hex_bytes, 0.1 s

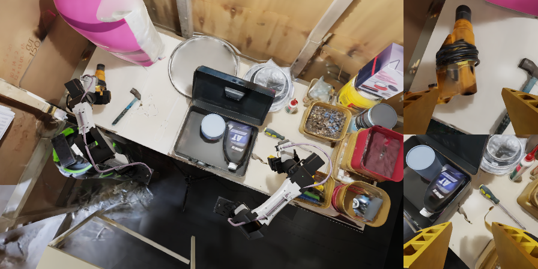R 329 1187 128, -21 81 55, 94 0 35, 57. L -514 1316 441, -1 87 49, 100 2 -1, 94. Camera 1419, 0 98 18, 100 0 0

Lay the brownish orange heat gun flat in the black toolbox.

80080080080080080062881B7D08177F57F37F8000
